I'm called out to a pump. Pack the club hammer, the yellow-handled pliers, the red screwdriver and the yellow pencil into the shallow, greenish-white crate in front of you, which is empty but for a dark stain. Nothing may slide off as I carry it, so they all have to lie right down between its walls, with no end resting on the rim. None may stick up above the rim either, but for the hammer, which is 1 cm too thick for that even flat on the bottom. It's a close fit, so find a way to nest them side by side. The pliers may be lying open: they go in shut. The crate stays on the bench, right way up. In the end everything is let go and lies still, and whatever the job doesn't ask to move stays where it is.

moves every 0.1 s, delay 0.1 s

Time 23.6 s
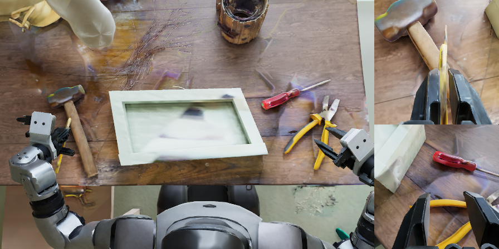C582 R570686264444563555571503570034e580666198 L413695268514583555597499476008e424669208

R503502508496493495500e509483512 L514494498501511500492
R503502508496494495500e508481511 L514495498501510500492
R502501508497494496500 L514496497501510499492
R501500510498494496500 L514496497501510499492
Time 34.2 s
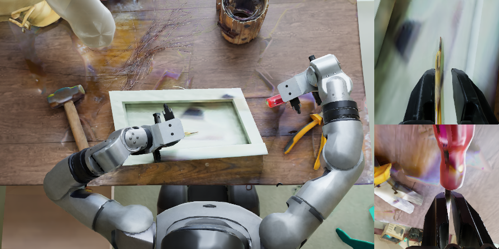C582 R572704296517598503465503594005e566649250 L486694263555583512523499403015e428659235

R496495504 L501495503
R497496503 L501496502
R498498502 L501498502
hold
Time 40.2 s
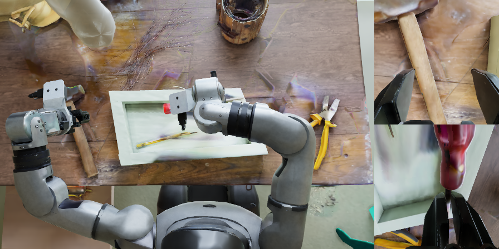C582 R506688283508599509487492599005e536634259 L418694275498598520599499514056e426646231

R490499502502502498495 L487505498496493501500e503496506
R491500502502503498495 L488505498496493501500e503495506
R493501501502503498495 L489507498497493501500
R494501502502503499495 L489510495496494500500
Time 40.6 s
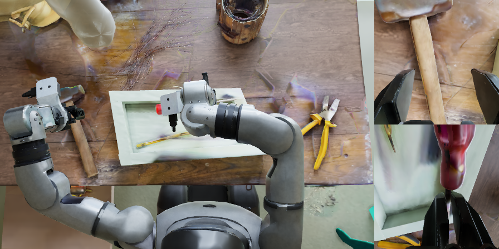C582 R503688283511599510489491599005e532634259 L414695275497598518598499522056e427646233

R495500502 L492507498497495500500
R494500502502501499495 L492506498497496501500
R494500502 L493505498498496501500
R495500503501501499495 L494504498498497501500
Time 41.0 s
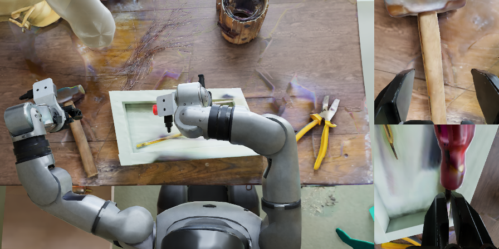C582 R500689282512599510489491599005e529635258 L412697275497599515596499527056e428646235

R497501503501502499495 L495504499498497501500
R497501503502502498495 L495505499498497501500
R496501503502502498495 L496506498498497501500
R496501503502502498495 L496506498498497501500
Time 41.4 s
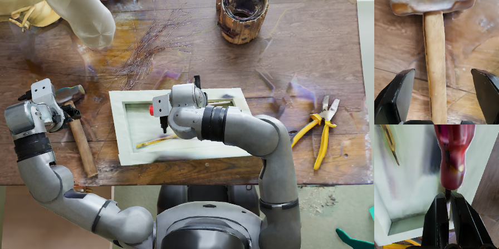C582 R498689282513599510491491599005e526635258 L411698275496599515595499530056e428647236

R497501503502502499495 L497506498498497500500e502497503
R497501504502502499495 L497506498498497500500e502497504
R497501504503502499495e492497497 L497507498498497500500
R497501504503502498495e491497497 L496509496497496500500
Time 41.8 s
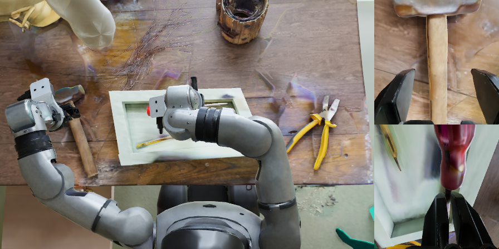C582 R497689282514598511492490599005e523635257 L410700275495599513594500534056e429646237

R498502502 L498506498498497499500
R500503502 L499504498
R501501504 L498502498
R501500503 L498501498
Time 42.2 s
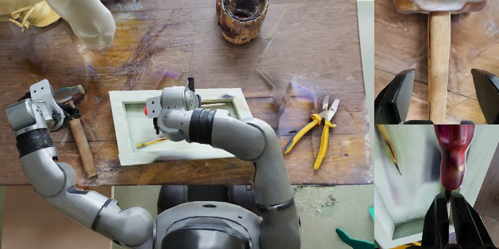C582 R496690281515598511493490599005e521635257 L410701275497599513593498536056e429647238

R501500503 L498501498
R501500503 L499501498
R501500503 L499501499
R501500503
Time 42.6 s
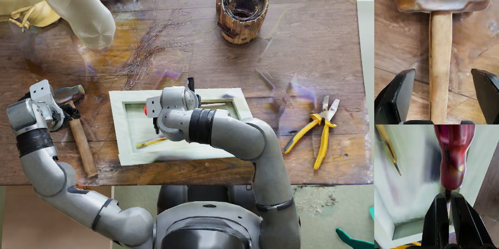C582 R496690281516598511493490599005e521635257 L410701275496599512593499536056e429647238

R501500502
R501500502
hold
hold
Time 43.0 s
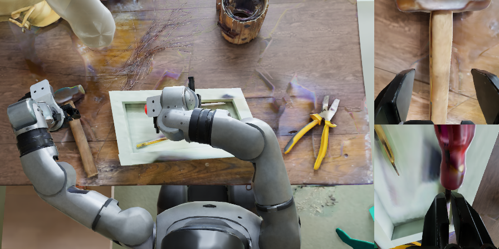C582 R496690282516598512493489599005e521635257 L410701275496599512593500536056e429647238

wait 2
R500506501500500501495 L499504499
R501512502500500503495 L498508499500499501500
R500516501 L498513499
R498515500 L501515501
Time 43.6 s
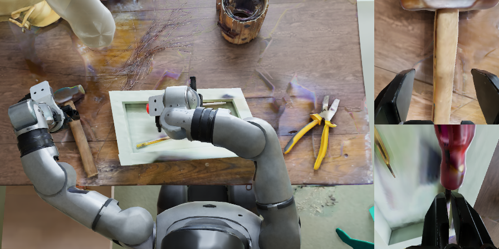C582 R497694283514598512494489599005e522638257 L409704274494599510593502537056e429648238

R497515499 L502515503
R497515499 L503516503
R498515500 L502516502
R498512501 L502514502
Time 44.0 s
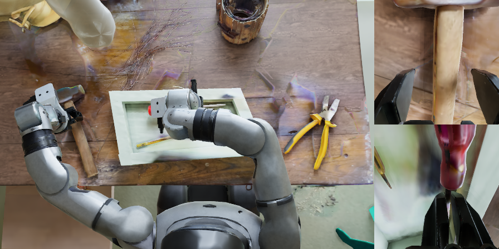C582 R497699283514598512494489599005e522642258 L409709274494599510593502537056e429651238

R498509503 L502511502
R498506502 L502508502
R499506501 L501507500
R499504500 L501504501
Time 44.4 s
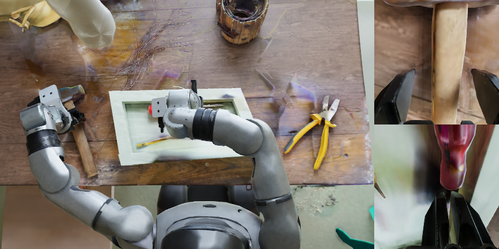C582 R496702283513598512494488599005e522644258 L409713275494599511593502536056e429652238

R499503500 L501503499
R499502499500499500514 L501502500501500499460
R499501499500499500505e497496499 L501502500501500499460
R499501498e497496499 L501500500501499499460
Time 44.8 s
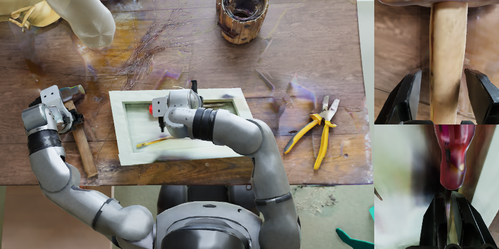C582 R496703284513598513494488599013e522644258 L409714275495599511593501536029e429653238

R499501498 L499500499501499499471
R499502498 L500500500500499499471
L500500499500500499471
hold
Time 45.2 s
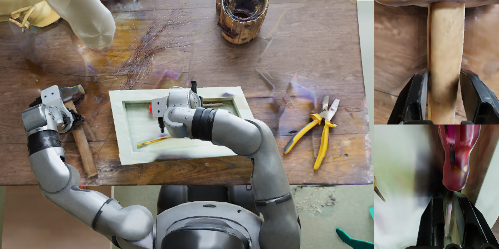C582 R496703284513598513493488599011e522643258 L410713275495599512593500537030e429653238

R500494498 L499497499
R500488498 L499494499
R500486498 L500494499
R499489497 L500495500
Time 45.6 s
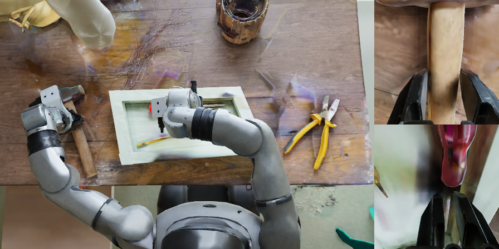C582 R496700283513598513493488599010e522642258 L410713275496599512593500536030e429653238

R499491498 L499497501
R499491498 L499497501
R499491499 L499497501
R499492499 L499497501
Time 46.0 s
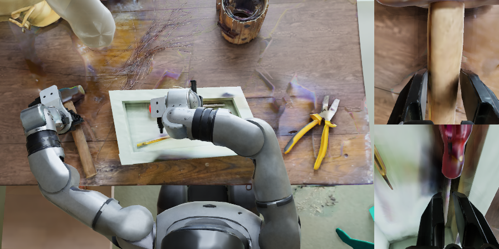C582 R496697283513598513493488599010e522639258 L410713275496599512593500536030e429652238

R499493499 L499498501
R500493499
R500493499
R499493499
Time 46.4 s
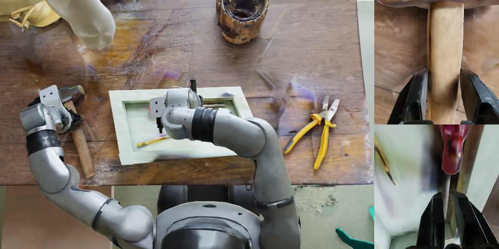C582 R496695282514598513493488599010e522638257 L410712275496599511593500536030e429652238

R499493499e497490497
R499493499e497490497
R500494499
R501495500
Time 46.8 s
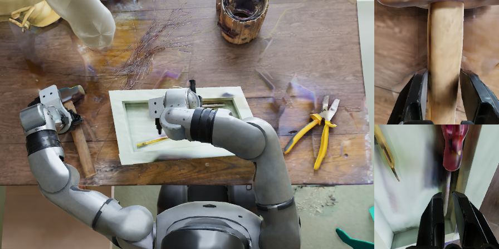C582 R496693282513598512493489599010e522635257 L410712275496599512593499536030e429652238

R501494501
R501494500
R501496500
R500498500
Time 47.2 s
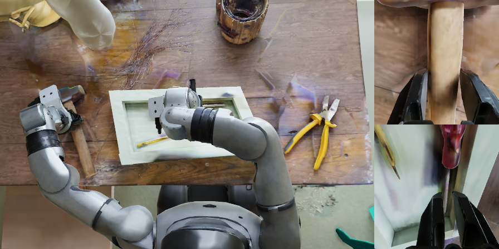C582 R496692282513598512493488599010e522634257 L410712275496599512593499536030e429652238

hold
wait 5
R504496500500498500500 L500500497500508500490
R507492499499495501500 L499499494500516500490
R511493497499493502500 L499500492500522500490
